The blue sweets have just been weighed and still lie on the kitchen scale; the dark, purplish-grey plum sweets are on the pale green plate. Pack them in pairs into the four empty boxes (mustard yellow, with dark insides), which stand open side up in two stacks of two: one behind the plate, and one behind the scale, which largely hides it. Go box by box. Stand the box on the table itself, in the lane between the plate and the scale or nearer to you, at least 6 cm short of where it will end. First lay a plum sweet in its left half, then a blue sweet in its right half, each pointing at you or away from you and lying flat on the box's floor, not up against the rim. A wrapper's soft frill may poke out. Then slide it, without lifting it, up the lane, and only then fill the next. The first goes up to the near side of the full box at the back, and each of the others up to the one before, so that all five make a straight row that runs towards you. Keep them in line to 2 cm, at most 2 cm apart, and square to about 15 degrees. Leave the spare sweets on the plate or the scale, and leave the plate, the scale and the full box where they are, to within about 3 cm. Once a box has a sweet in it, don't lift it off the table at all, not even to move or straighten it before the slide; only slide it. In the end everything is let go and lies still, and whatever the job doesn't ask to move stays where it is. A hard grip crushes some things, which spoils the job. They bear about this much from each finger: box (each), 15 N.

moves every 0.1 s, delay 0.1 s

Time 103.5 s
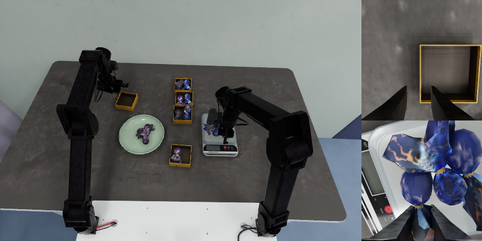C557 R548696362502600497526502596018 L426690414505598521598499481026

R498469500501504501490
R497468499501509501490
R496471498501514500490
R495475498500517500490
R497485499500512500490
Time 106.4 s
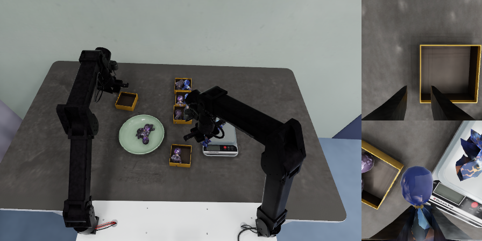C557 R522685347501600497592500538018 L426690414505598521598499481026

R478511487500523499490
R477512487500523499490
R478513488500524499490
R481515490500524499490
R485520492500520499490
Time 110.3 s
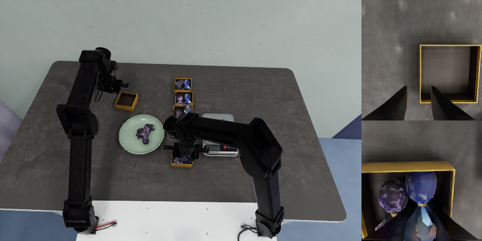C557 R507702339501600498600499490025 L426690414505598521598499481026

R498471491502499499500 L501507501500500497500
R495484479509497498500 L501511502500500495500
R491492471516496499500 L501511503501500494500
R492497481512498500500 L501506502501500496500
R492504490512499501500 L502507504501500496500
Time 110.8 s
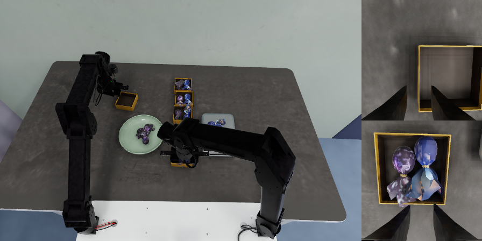C557 R504694330502599511600498497025 L426696414511597520598493482026

R494509490513499500500 L502511504501500496500
R492507489510499500500 L501512502500500497500
R494508499507501501500 L501510501499500497500
R499510505505502501500 L501507501
R500512504504501501500 L501507501
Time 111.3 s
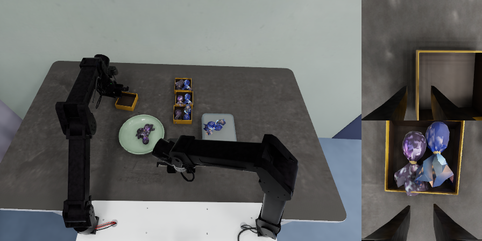C557 R503699327503597524600497498025 L427700415516597521598488482026

R499510503503500501500 L500507501500500499500
R498508503 L501506500499500498500
R498507502503500500500 L501505500
R499507502 L500505499
R500507502 L500504499500500499500
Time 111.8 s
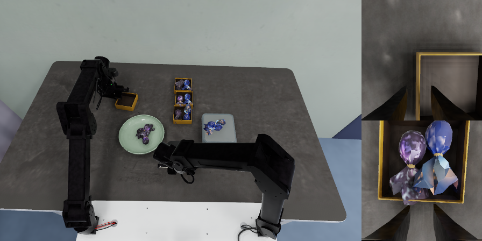C557 R503704328503596527600497498025 L427703416517596520597486482026

R499506501502501501500 L501504500
R499503501
L500497501
L500497500
L500498500
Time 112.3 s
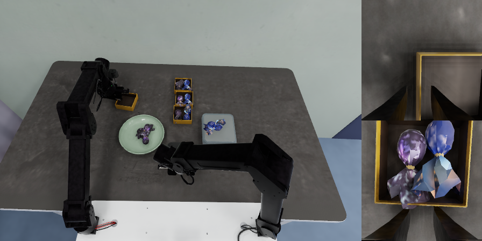C557 R503705328503596528600498497025 L427705416518596520597485482026

L500498500
hold
hold
hold
hold
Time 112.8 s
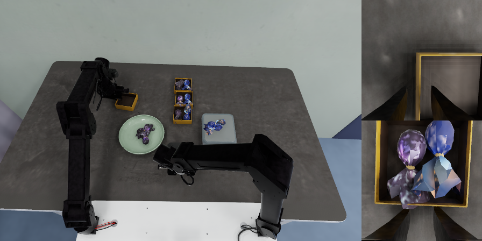C557 R503705328503596528600498497025 L427704416518596520597485482026

hold
R501500504500500500528 L500500500500501500480
R501500508500500500528 L500500500500500500480
R501500512500499500516 L500500499499500500492
R500500515
R500500523
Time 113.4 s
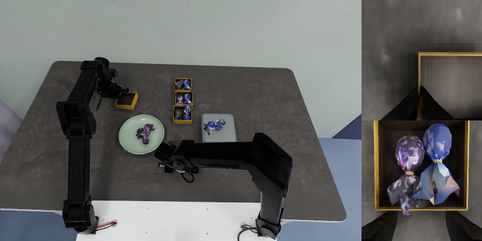C557 R503705332503596529600498497051 L427703416518596520597485482002

R500500531 L500503500
R501500536 L501493499
R500501536 L502483498
R500501532 L502480498501500501500
R501501530 L508476492501500507500
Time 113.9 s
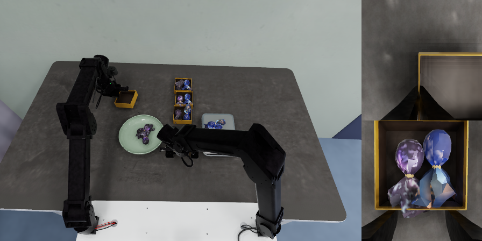C557 R504705349503595530600498496051 L427699416518596520597485482002

R501501530 L513470488502500514500
R500502521 L512473491503500512500
R500502513 L506487496502500506500
R499501510 L496499499500498502500
R498501507 L496501500
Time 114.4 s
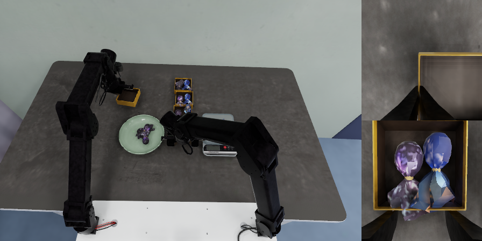C557 R504705359503596529600498497051 L431691412506597522598498481002

R500501503
R499495492
R498488484500499500500
R498474485502500500500
R498466490504500500500
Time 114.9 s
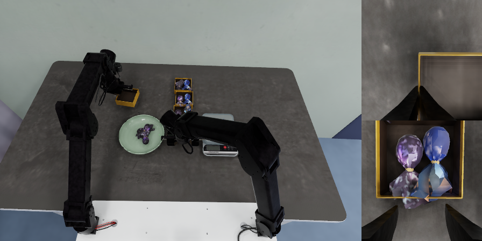C557 R504700356503595530600498498051 L430691412506597522598498481002

R501467495505501500500
R502472497504501500500
R501477498503500500500
R500481497502500500500
R500484498502500500500
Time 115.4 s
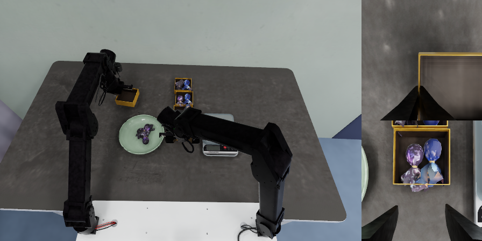C557 R504687354502593536600499497051 L430691412506597522598499482002

R500487498
R500489499502500500500
R500491499
R500491499
R500491499
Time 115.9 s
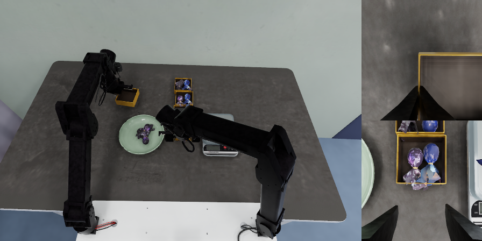C557 R504683353503592538600498497051 L430691412506597522598499481002

R500490499501500500500
R500493500
R500496500
hold
hold
